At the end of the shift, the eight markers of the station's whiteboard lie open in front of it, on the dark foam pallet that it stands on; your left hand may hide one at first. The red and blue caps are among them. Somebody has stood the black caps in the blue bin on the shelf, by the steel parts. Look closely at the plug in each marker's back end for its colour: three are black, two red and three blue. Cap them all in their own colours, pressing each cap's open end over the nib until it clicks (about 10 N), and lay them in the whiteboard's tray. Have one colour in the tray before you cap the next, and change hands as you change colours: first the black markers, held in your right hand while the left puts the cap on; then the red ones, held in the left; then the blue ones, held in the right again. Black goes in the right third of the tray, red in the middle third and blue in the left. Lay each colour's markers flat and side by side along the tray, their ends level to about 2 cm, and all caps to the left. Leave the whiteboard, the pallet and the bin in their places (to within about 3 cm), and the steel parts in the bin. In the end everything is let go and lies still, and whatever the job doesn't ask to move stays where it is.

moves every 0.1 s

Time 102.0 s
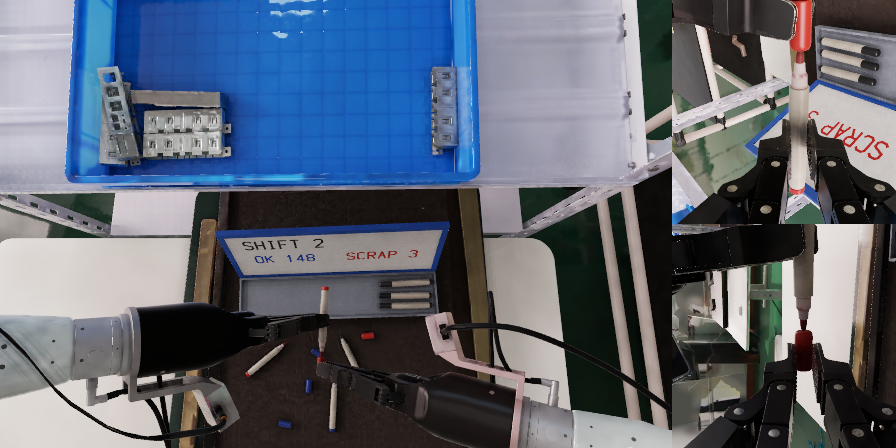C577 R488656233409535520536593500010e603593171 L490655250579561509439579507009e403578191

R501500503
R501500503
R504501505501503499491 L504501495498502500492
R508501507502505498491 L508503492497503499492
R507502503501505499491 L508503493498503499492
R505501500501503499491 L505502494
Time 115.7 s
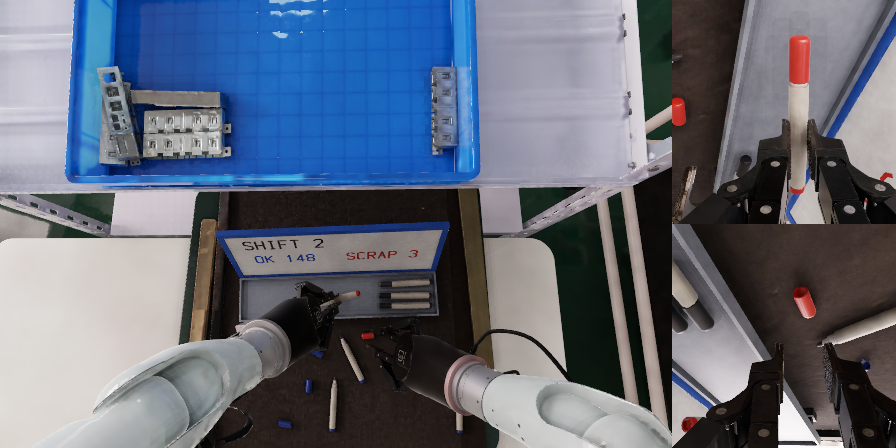C577 R507703242456587520477510403023e584602180 L492698259530591527474480594009e421588198

R498506498505485487500 L509500504504513514492
R499507497505485487500e484490520 L508501504503512514492
R499507497504485487500e482489520 L506502504502510513492
R499507497504485487500 L508502504502509510492
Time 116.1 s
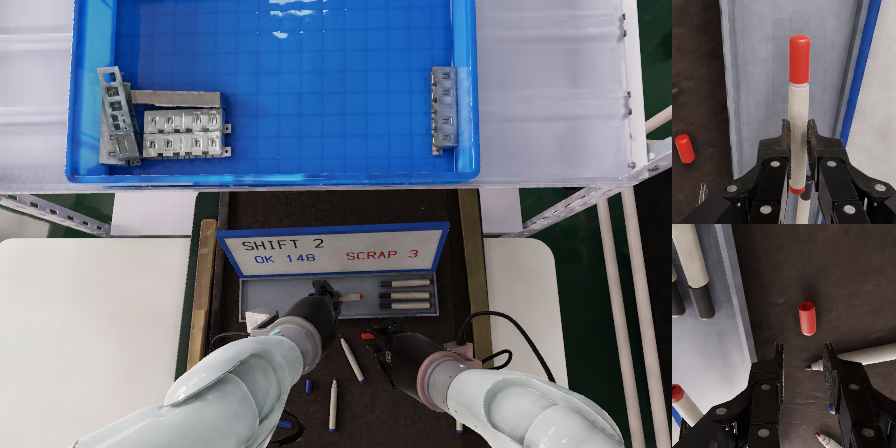C577 R507706242468593518500519402023e578599187 L493699260517595527493474596009e433586204

R498505498502489492500 L506501504501505505492
R500505497501494495500 L504502502
R503504497500498497500 L502501502
R500502496 L502500501
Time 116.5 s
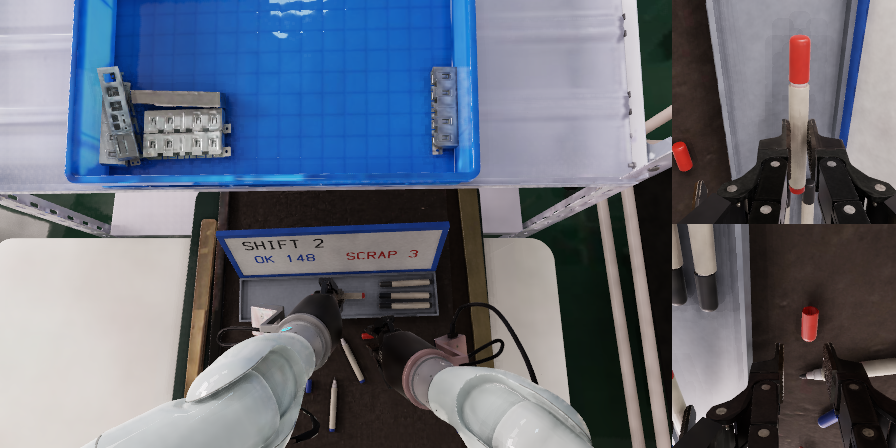C577 R506707242473595518508521403023e573598190 L494700260514595527496473596009e436586205

R500501497 L503500500
R501502497 L503500500
R501502497 L502500500
R501501498
R500501498
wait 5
L500501501
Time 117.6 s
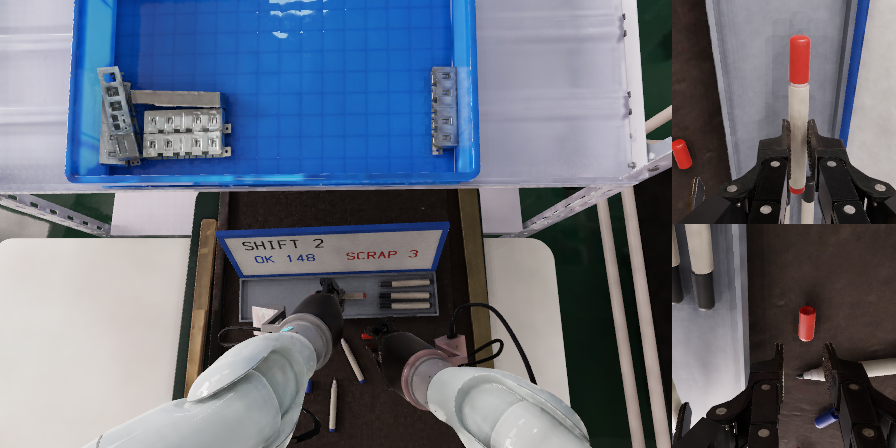C577 R506707241473595517509520403023e573598190 L494700260515595527496473596009e437586205

L500503502
L500505502
L501505502
L501506502
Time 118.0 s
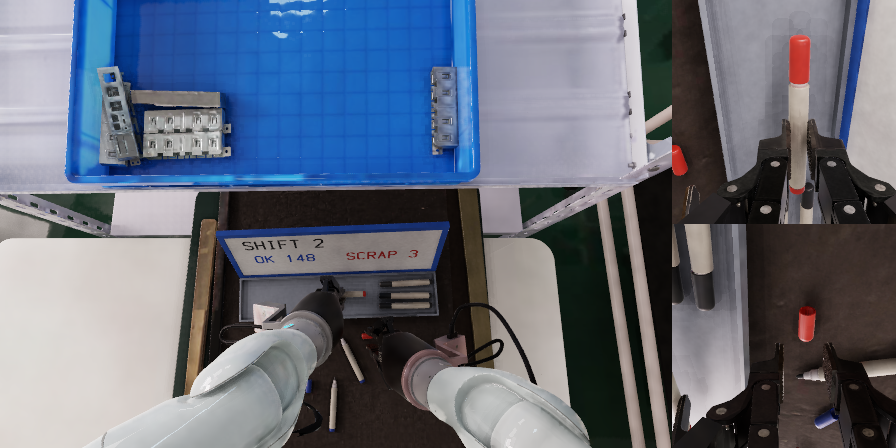C577 R506707241473595517509520403023e573598190 L494702261515595527496473596009e438586205

L500506502500501500492
L500506502
L500506502
L500506502
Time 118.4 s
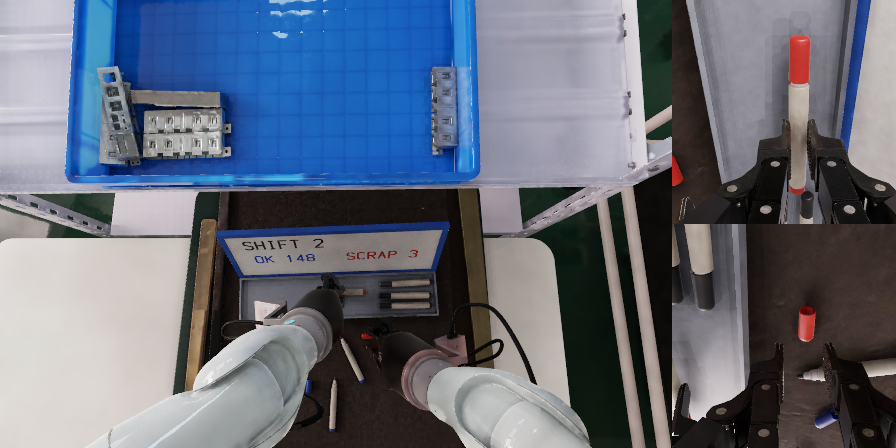C577 R506707241473595517509520403023e573598190 L494704262515595527497473596009e439587205

L500505500
L500504500
L500502500
hold
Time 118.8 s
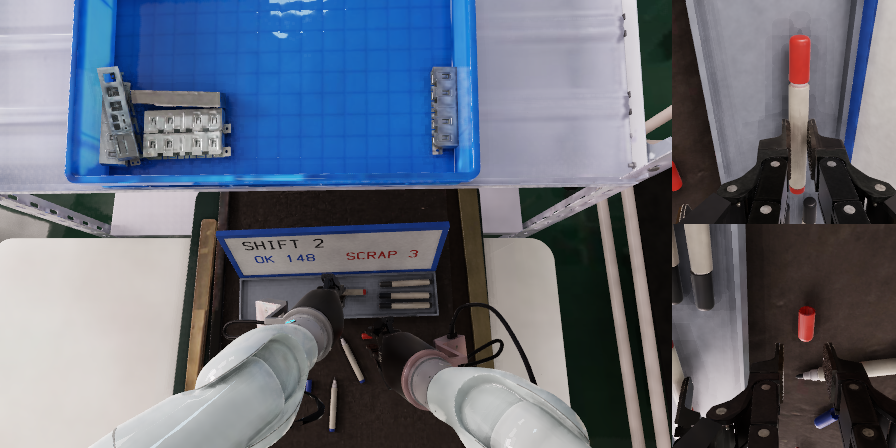C577 R506707241473595517509520403023e573598190 L494705262515595527497473596009e439588204

hold
hold
L500500501500500500514
L500500501500500500510
L500500500500500500507
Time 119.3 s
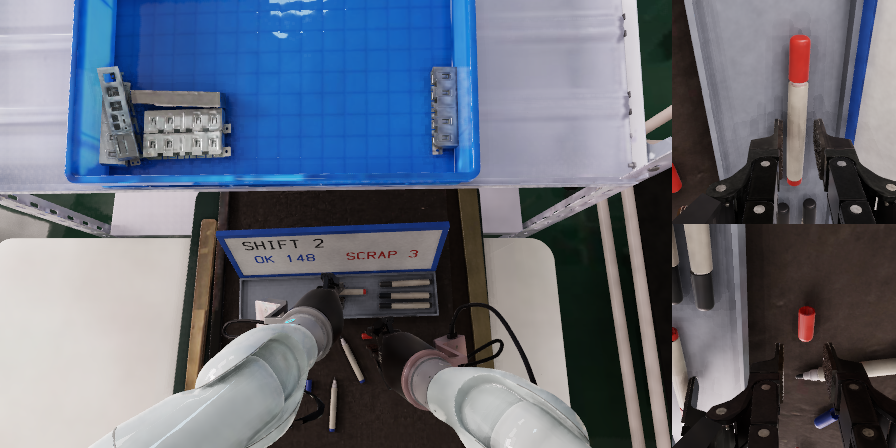C577 R506707241473595517509520403023e573598190 L494705263515595527497473596018e439588204

hold
L500492498
L500485496
L496477494499494499500
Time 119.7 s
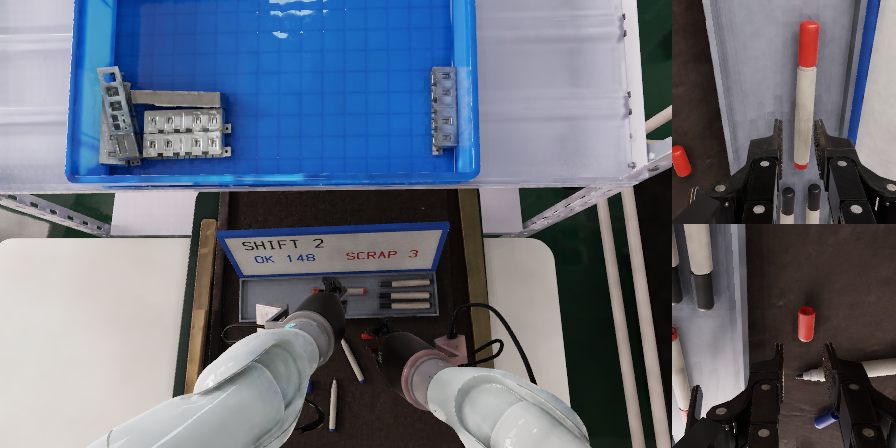C577 R506707241473595517509520403023e573598190 L495702260515595526495474596018e438587205

L493472493498488498500
L488481491497485497500
L483491491496483496500
L478501489496482497500
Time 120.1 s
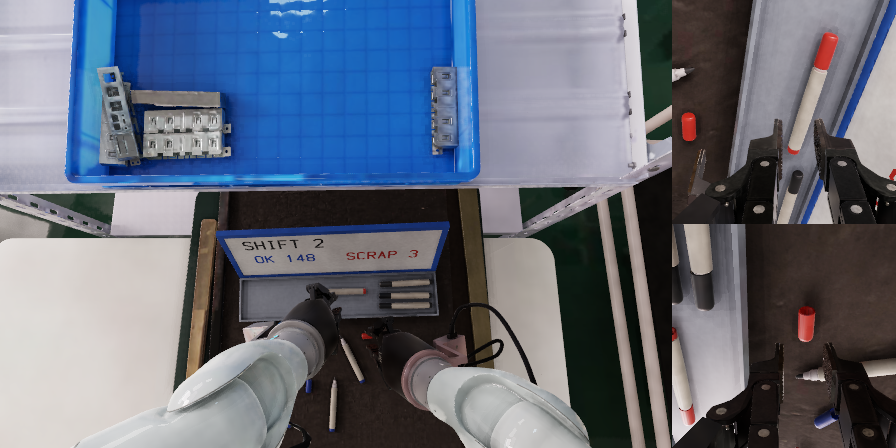C577 R506707241473595517509520403023e573598190 L491696257514596525472480594018e433585205

L478505487495482497500
L479506485495482497500
L478506486495481497500
L479505486495482497500
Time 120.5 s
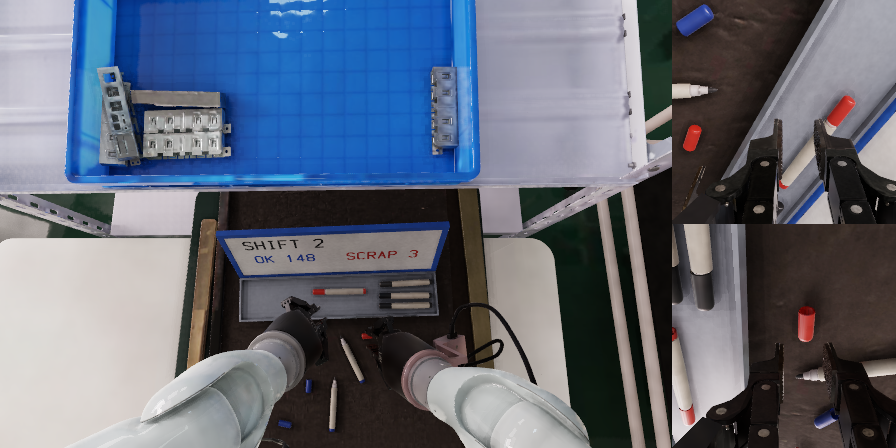C577 R506707241473595517509520403023e573598190 L483697251513597522447488584018e428586202

L479504487494482497500
L479503486494482498500
L479503486494481498500
L481503486494482498500
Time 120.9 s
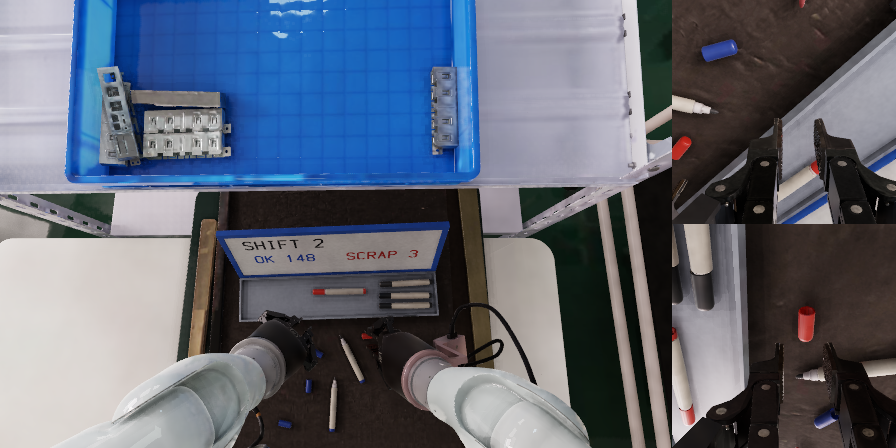C577 R506707241473595517509520403023e573598190 L476698246512598517426497568018e424587200

L481502486494482498500
L481502487494481498500
L482502488495481499500
L484502490495481499500
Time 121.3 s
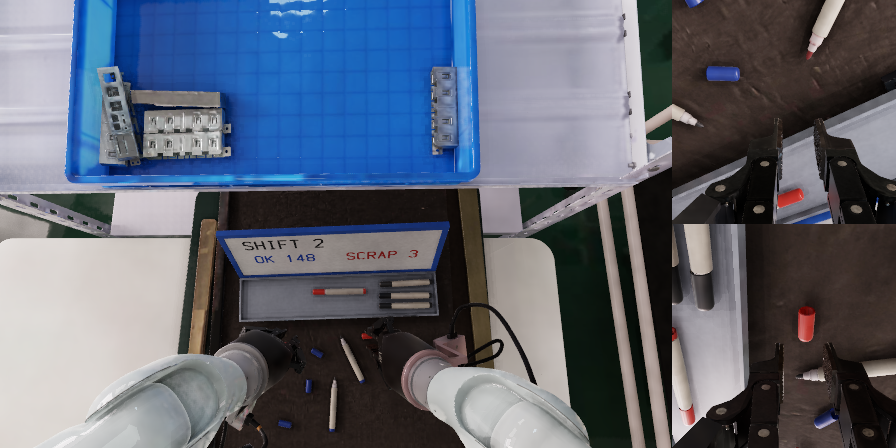C577 R506707241473595517509520403023e573598190 L470699242510599512411504545018e421588198

L486501491496482499500
L487501492496481499500
L487501492496481499500e494496499
L489500493496481499500e495495500
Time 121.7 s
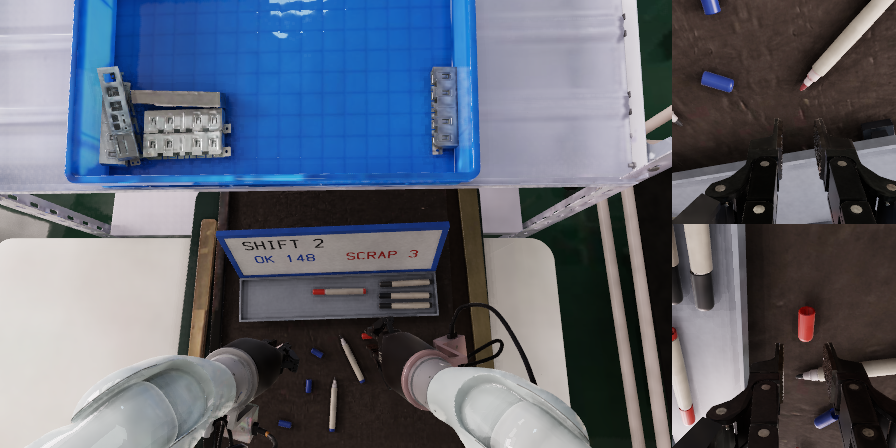C577 R506707241473595517509520403023e573598190 L467700238510599509403507522018e419588197

L488499496497481500500
L489498497498481500500
L490499495497482500500
L491500494497482500500
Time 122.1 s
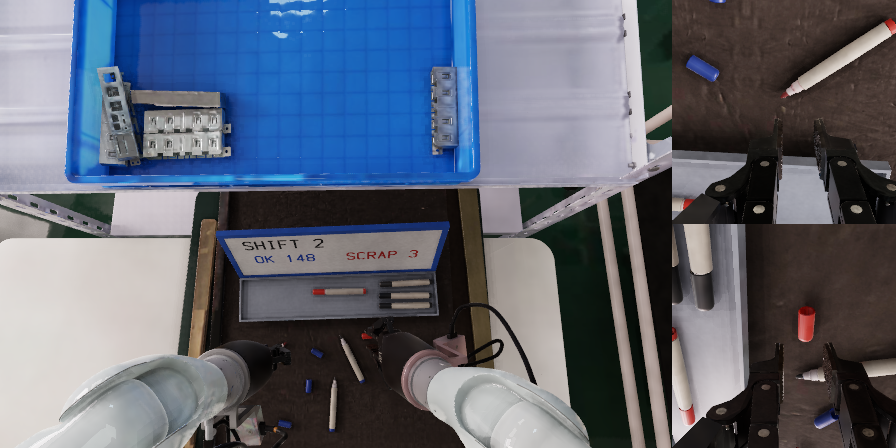C577 R506707241473595517509520403023e573598190 L463699236508599507401508491018e418588197

L492501495497480500500
L492502495498481500500e496495501
L492502496498481500500e496494501
L492500499499482500500
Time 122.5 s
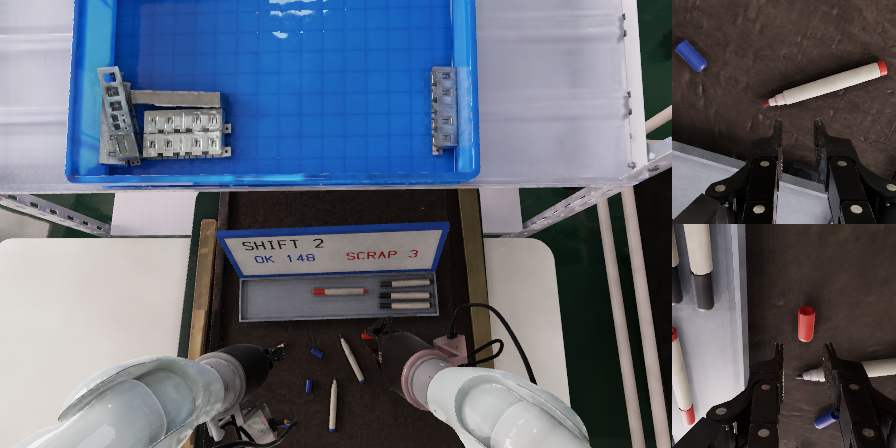C577 R506707241473595517509520403023e573598190 L461700234506600505406508466018e418587197

L494500500499481500500
L494502497498481500500
L496502497498481500500
L497502498498481501500
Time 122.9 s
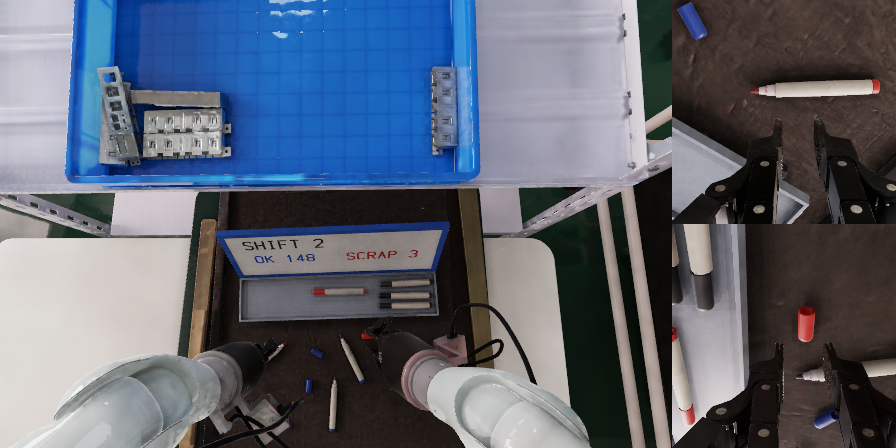C577 R506707241473595517509520403023e573598190 L458700234505600505422507438018e418588197

L498503498498482501500e504495505
L499503499497482500500e504494506
L498500503498482500500
L499500504498481500500
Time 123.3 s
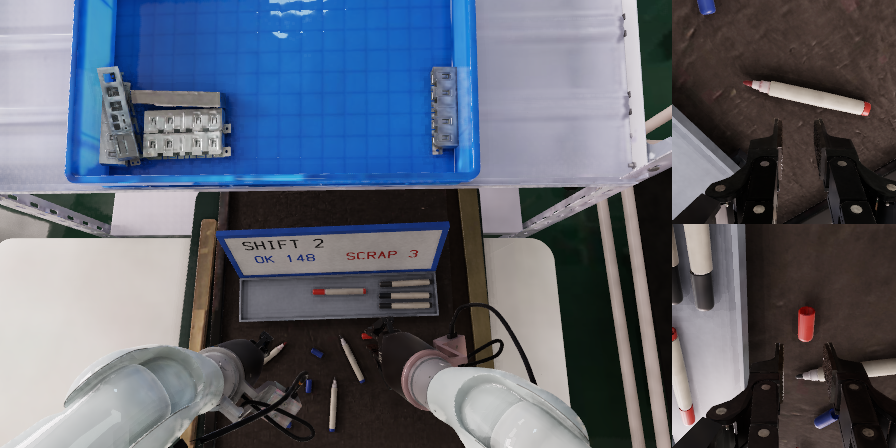C577 R506707241473595517509520403023e573598190 L458701233504600502442504419018e420587198

L500501500498481501500
L500502499498481501500
L500503499497482501500e506495506
L499503499497481501500e507493507
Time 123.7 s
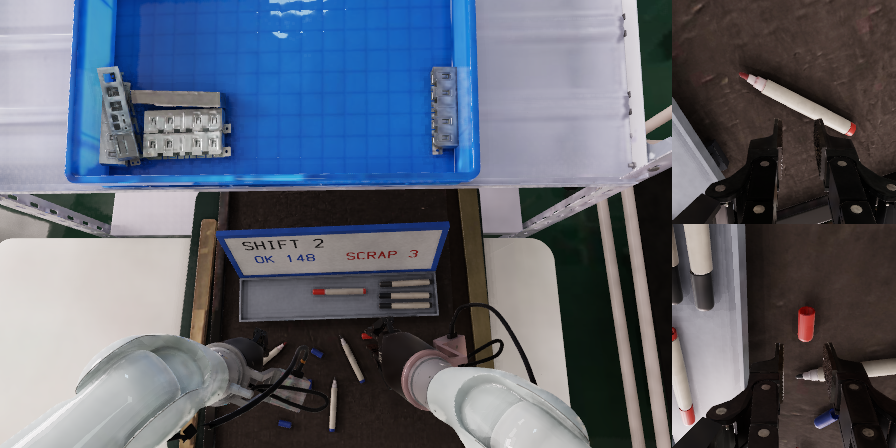C577 R506707241473595517509520403023e573598190 L458702232502600499466500406018e423587200

L499500504498481501500
L500500503498481501500
L500501501498481501500
L501502500498482502500
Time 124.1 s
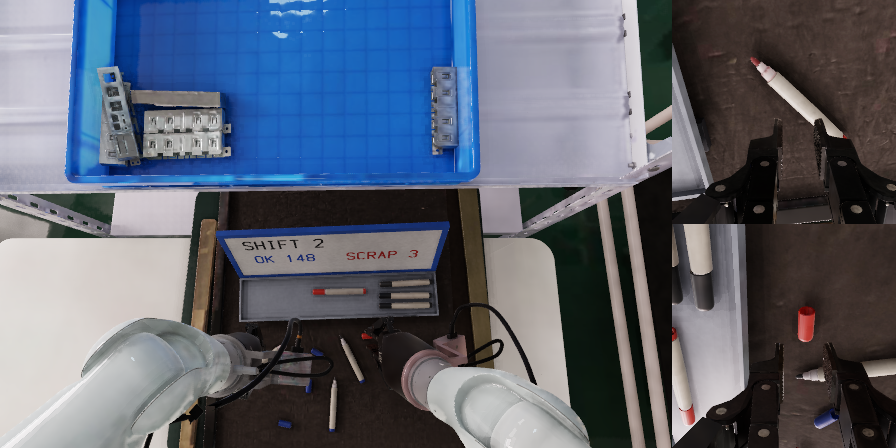C577 R506707241473595517509520403023e573598190 L457703232501600497494497400018e426586201

L500502500498481502500
L501502500498481502500e508494506
L500502501498482502500e508493507
L499501504499482502500
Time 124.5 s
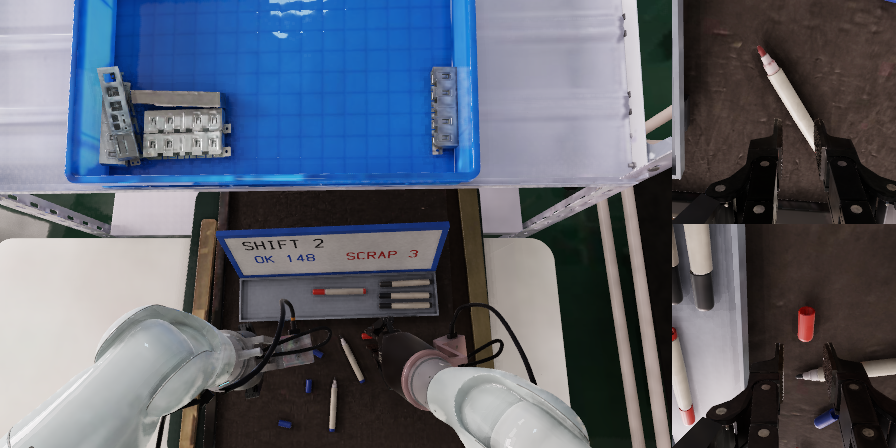C577 R506707241473595517509520403023e573598190 L457704232499600494522494403018e429585203

L500501503499481502500
L501501500498481502500
L500502500498481503500
L500502501498481503500
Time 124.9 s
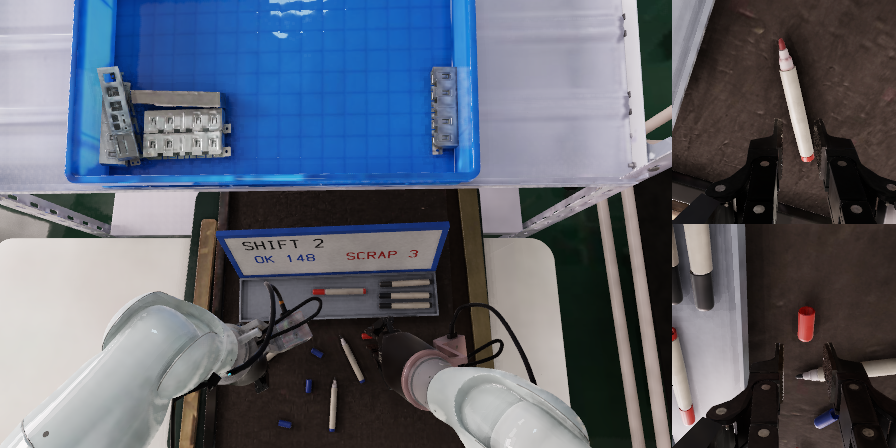C577 R506707241473595517509520403023e573598190 L457705232498600491545493411018e432585204

L501501501498482503500
L501500501499490502500e506494504
Le500495503
L499499503
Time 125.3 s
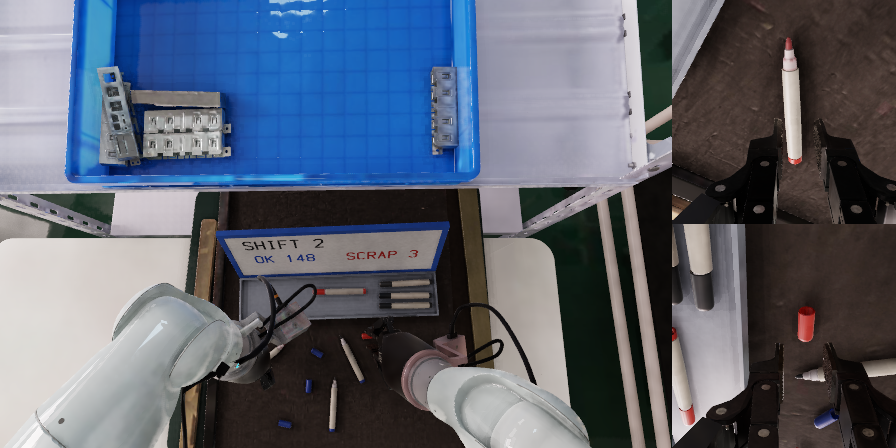C577 R506707241473595517509520403023e573598190 L458705231497599489559493419018e436584205

L499499503
L499499502
hold
hold
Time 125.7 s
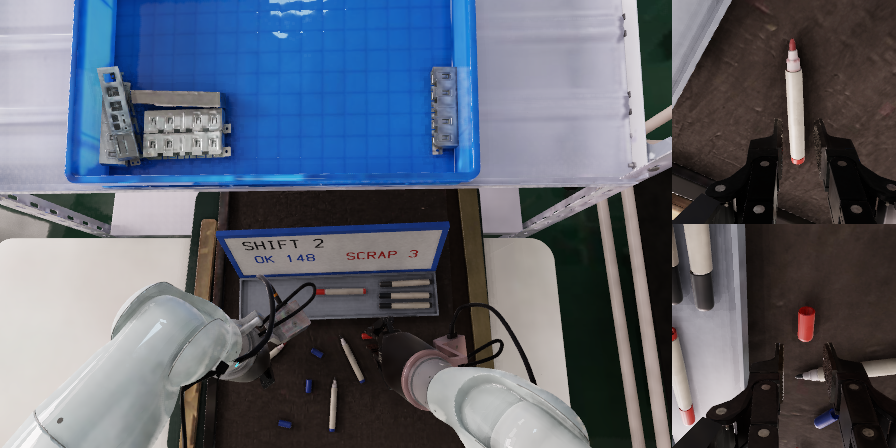C577 R506707241473595517509520403023e573598190 L458705232497599489559493419018e436584206

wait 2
L500501500500497500500
L500502499500495500500
L500502499500496500500
L499501499
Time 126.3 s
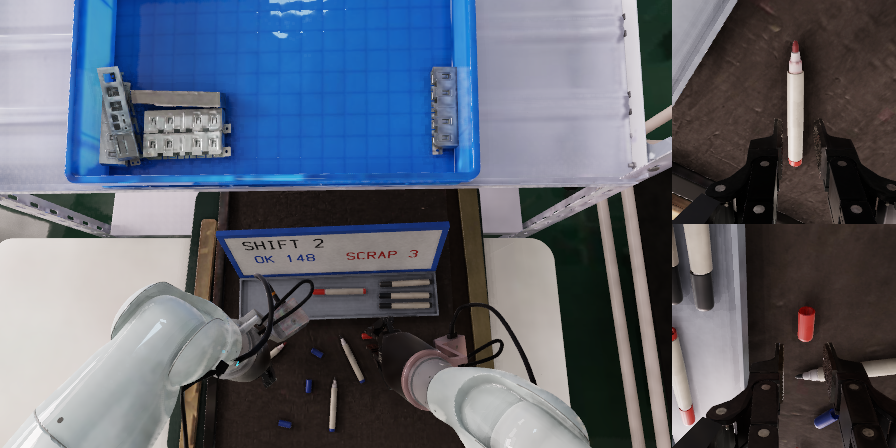C577 R506707241473595517509520403023e573598190 L458705232497599489562493422018e436584205

L499501499
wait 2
R499504499 L500500500500500500506
R498508497 L500500500500500500506
R496515498 L500504500500500500505
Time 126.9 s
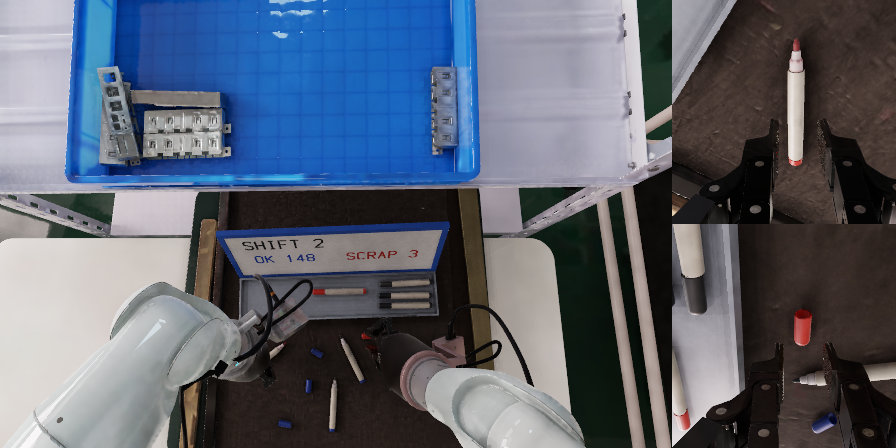C577 R506709241473595517509520403023e572599189 L457706232497599489563493422023e436585205

R495518501 L499507500
R495514502 L499507499
R497507501 L501509498
R498503501e501495504 L501511498
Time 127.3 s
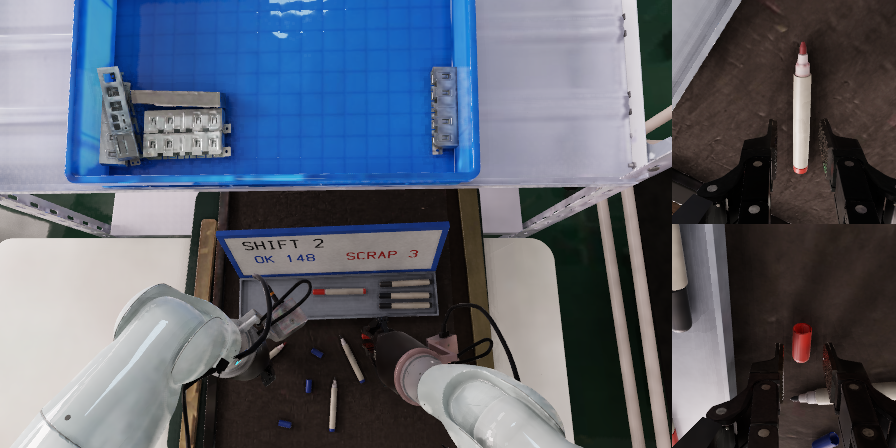C577 R505714241473595517509520402023e569600189 L457709232497599489563493422024e437586205

R499502500e502494505 L501511497
R500500502 L501509498
R500501502 L501508498
L501508498
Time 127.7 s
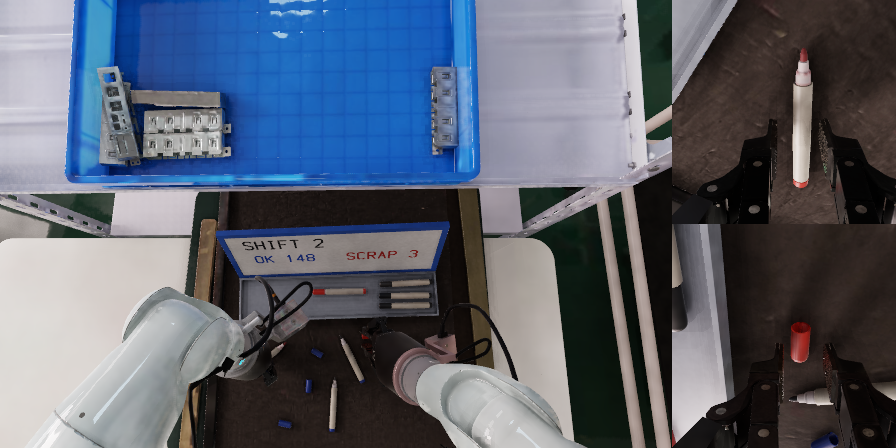C577 R504714241473595517509520402023e569599190 L457712232497599489563493423024e438588204

R500502501 L500508498
L500506498
L501503499
R501502500
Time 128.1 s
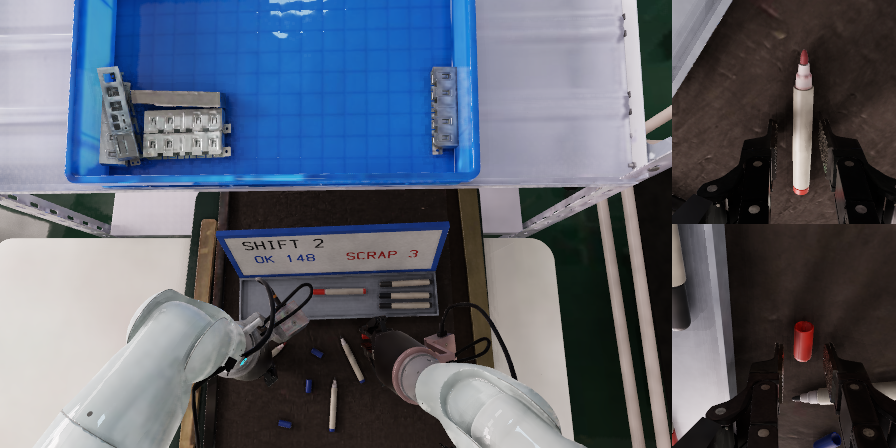C577 R504714241473595517509520403023e569599190 L457714231497599489563493423024e439588204

R501502500
R501502500
R501502499
R501502499
R501502499
R501502499
R502502499
R501502499
R501502499
R501502499
R502502499
R502502499500500500476 L501501500500500500476
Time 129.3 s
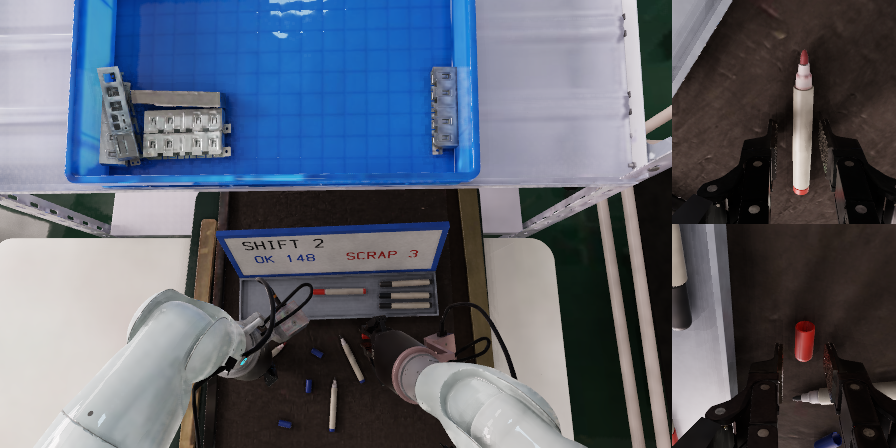C577 R504715241473595517509520403019e569599190 L457714231497599489563494423019e439588204

R501502499500500500476 L501501500500500500476
R501501500500500500485 L502501498499500500485
R501501500500500500490 L502501498500500500492
R501493500500500500490 L502494499500500500492
